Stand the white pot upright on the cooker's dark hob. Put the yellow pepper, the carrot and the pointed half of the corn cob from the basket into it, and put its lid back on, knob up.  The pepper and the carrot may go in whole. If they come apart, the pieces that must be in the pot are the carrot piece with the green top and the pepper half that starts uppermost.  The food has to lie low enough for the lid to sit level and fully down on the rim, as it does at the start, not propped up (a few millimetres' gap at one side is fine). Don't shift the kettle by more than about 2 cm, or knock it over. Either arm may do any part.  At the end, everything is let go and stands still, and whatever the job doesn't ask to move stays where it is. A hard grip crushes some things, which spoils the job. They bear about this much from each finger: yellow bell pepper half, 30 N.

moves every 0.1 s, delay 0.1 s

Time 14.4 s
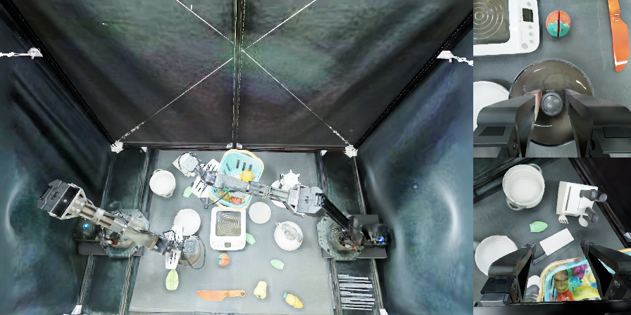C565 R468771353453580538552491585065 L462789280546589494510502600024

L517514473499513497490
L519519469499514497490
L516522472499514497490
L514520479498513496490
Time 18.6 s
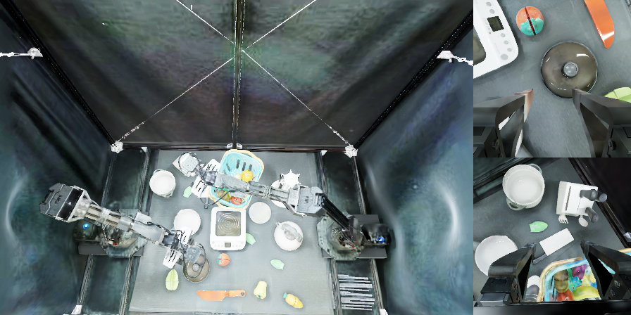C565 R468771353453580538552491585065 L461791280537592483542500591045

L473498535503501507500
L473500535502501507500
L473501535502500507500
L481502522501499506500
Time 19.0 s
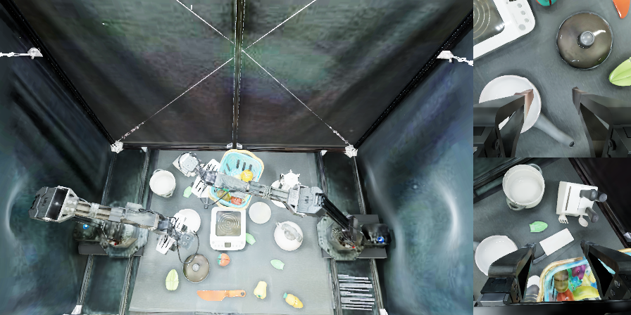C565 R468771353453580538552491585065 L452789293531594486544499590045

L481503521501500506500
L478504525502501507500
L474504533502500507500
L481504522501499505500
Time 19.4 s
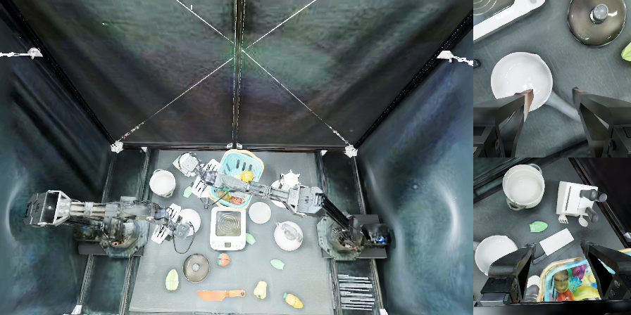C565 R468771353453580538552491585065 L446788303526596488545499589045

L481504521501500506500
L478505524501501507500
L474506532502500507500
L481505522501499505500
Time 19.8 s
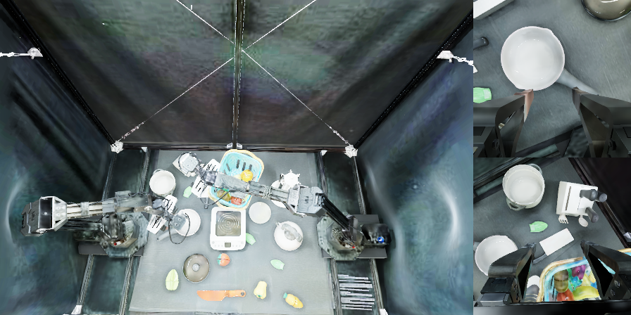C565 R468771353453580538552491585065 L440788312521597491546498589045

L481506521501500506500
L479506525501501507500
L474507532501500508500
L482506521500499506500
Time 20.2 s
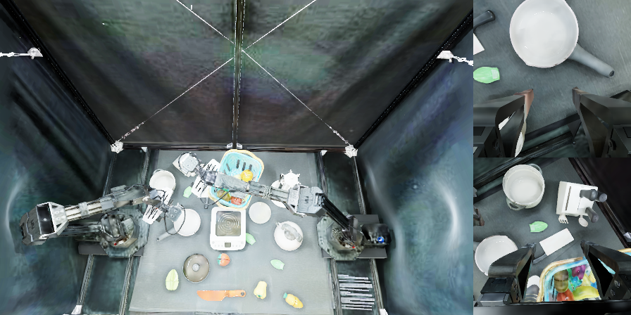C565 R468771353453580538552491585065 L433789322516599494547498588045

L483507521500500505500
L482506525501502505500
L477507532502500507500
L484505522501499505500
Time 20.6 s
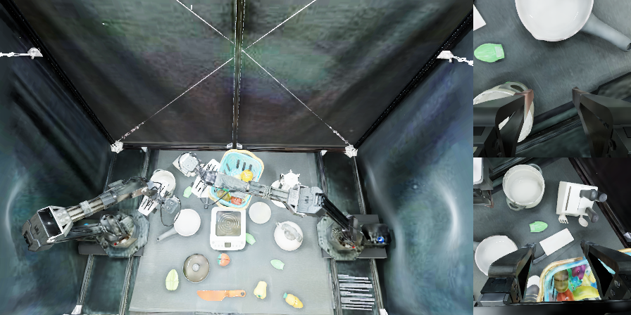C565 R468771353453580538552491585065 L426790331510599496548499588045

L487505519500500505500
L487505520500501504500
L486506521501500504500
L488505519501500504500
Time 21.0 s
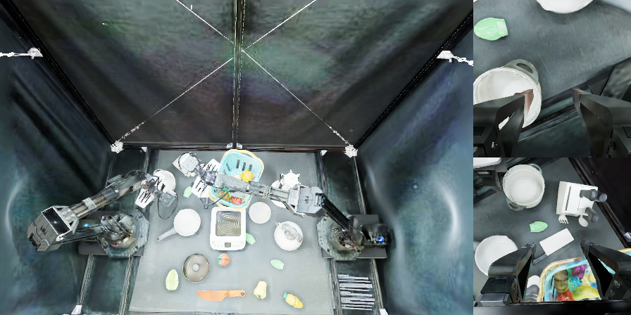C565 R468771353453580538552491585065 L421792339505600498549499587045

L491505516500500503500
L495504509
L496504508500500502500
L496504507
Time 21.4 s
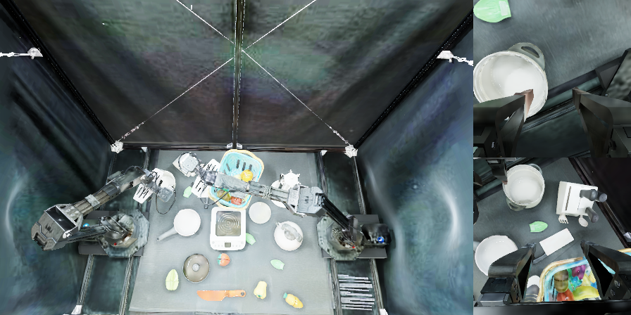C565 R468771353453580538552491585065 L418793343503600499549499587045

L496505507
L495505507500500502500
L496505507
L496505507
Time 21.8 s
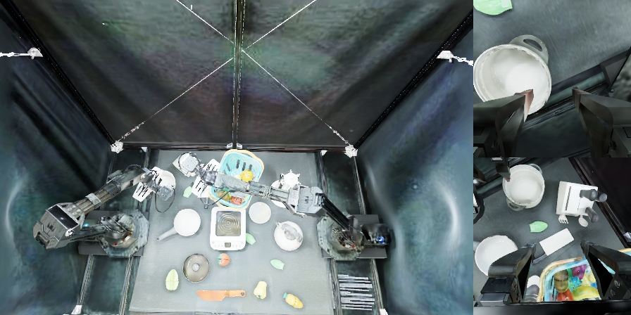C565 R468771353453580538552491585065 L416794346501600500549499587045

L497504505
L498502503
L500502501
hold
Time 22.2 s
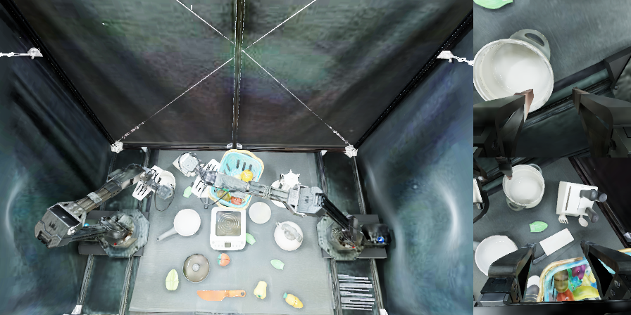C565 R468771353453580538552491585065 L415795347501600501549499587045

L500502500
L500502500
hold
hold
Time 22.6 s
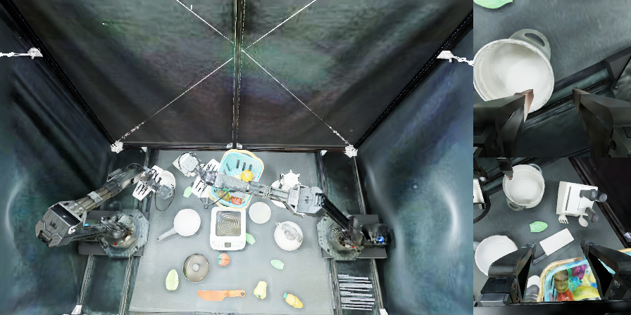C565 R468771353453580538552491585065 L415795347500600500549500587045

hold
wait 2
L500503499500500501492
L499506499500500501492
L500509499500500501488
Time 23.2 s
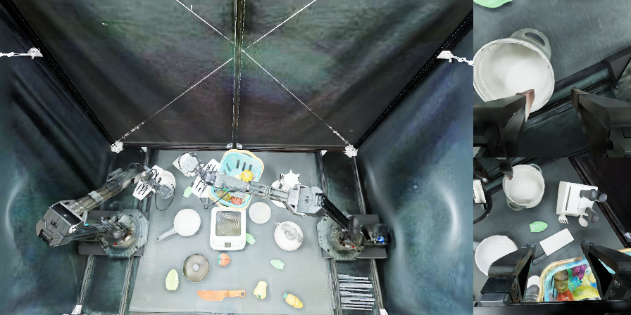C565 R468771353453580538552491585065 L415795348500600500550500587040

L499510497500500501492
L498511495
L498512494
L499510495
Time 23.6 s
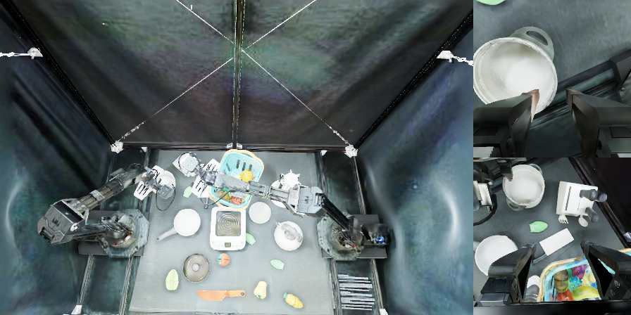C565 R468771353453580538552491585065 L415797348500600501549499587030

L498510495
L499511495
L499512495
L498512495
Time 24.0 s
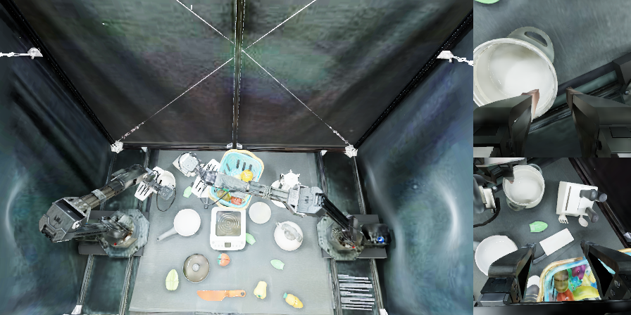C565 R468771353453580538552491585065 L415800348500600501549499587030

L498512494
L498510494
L498507494
L498504494
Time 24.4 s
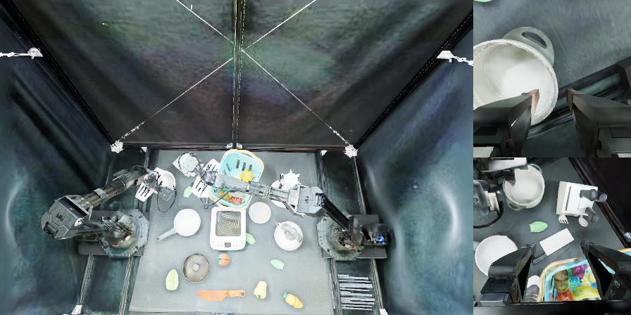C565 R468771353453580538552491585065 L415803348500600501549499587030

L499503495
L499503495
L498503495
L498503496
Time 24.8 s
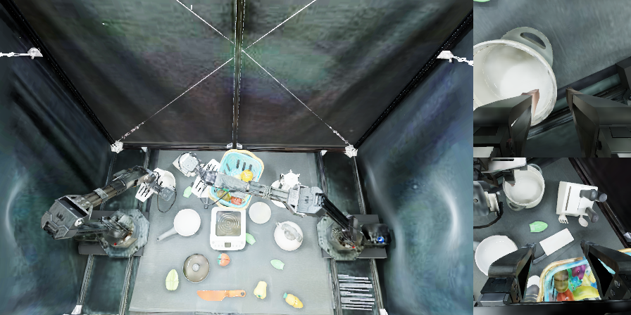C565 R468771353453580538552491585065 L415803348500600501549500587030

L499502498
hold
hold
hold
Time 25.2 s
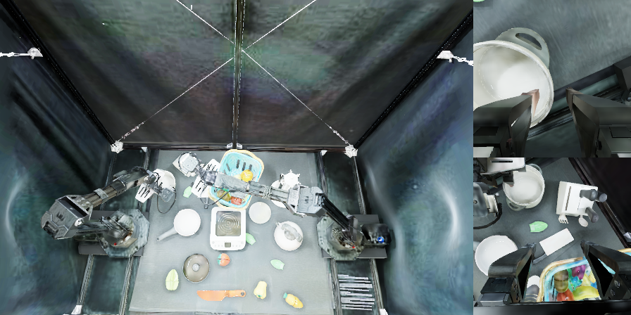C565 R468771353453580538552491585065 L415804347499600500550500587030

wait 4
L500500500500500500469
L501499500500500500469
L500499499500500500483
hold
